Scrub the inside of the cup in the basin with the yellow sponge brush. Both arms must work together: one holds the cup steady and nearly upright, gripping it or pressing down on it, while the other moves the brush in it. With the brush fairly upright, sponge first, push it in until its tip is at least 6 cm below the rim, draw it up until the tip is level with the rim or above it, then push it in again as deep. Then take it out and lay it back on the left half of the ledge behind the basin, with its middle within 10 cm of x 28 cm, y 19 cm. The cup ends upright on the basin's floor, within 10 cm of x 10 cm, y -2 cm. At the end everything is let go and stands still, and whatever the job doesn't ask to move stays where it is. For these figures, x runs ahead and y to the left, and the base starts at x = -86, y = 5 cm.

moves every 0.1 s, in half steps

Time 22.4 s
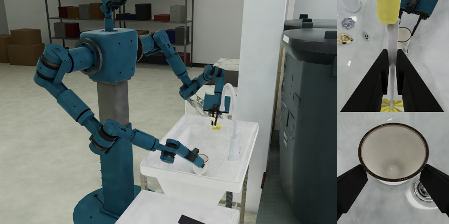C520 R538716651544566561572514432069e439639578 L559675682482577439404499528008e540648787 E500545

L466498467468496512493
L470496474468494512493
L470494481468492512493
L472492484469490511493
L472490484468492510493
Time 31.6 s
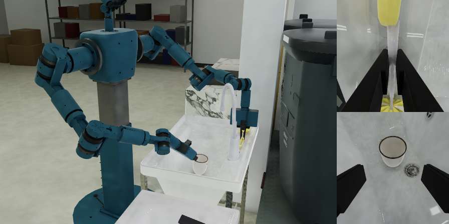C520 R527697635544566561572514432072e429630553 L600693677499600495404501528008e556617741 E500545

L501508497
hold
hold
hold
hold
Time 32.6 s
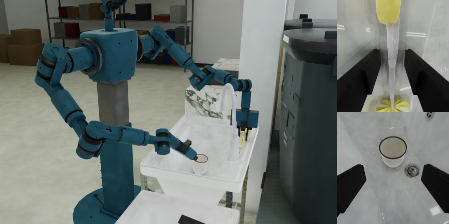C520 R527697635544566561572514432072e429631554 L600694677499600497404500528031e556616740 E500545

hold
hold
hold
hold
L502482503500500500506
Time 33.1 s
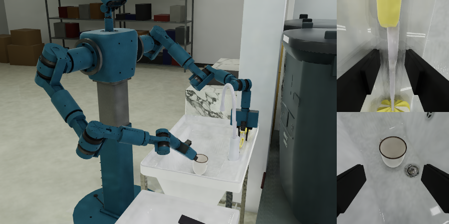C520 R527697635544566561572514432072e429631554 L600693677499600496404500529034e557616741 E500545

L501464506500500500506
L501440521499500498517
L498422536500500500515
L496424551500500500518
L494428560499500498514
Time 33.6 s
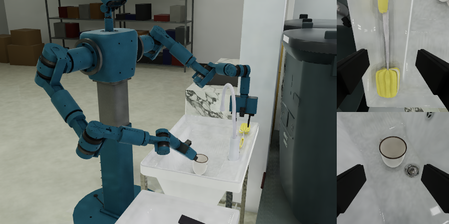C520 R527697635544566561572514432072e429631554 L598675685499600496404500529064e561614750 E500545

L497448549499500498511
L497466534500500500506
L499486517
L500498504
hold
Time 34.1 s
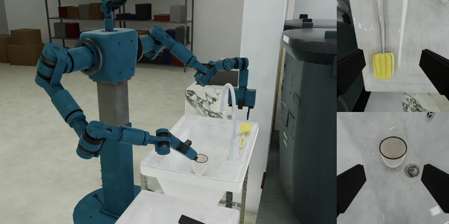C520 R527697635544566561573514433072e429631554 L598669692499600496404500529072e563614757 E500545

hold
hold
hold
hold
hold
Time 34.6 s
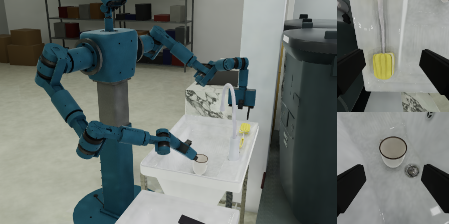C520 R527697635544566561573514433072e429631554 L598669692499600496404500529072e563614757 E500545

hold
hold
hold
hold
hold
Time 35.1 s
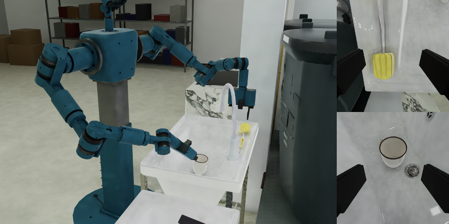C520 R527697635544566561573514433072e429631554 L598669692499600496404500529072e563614757 E500545

done
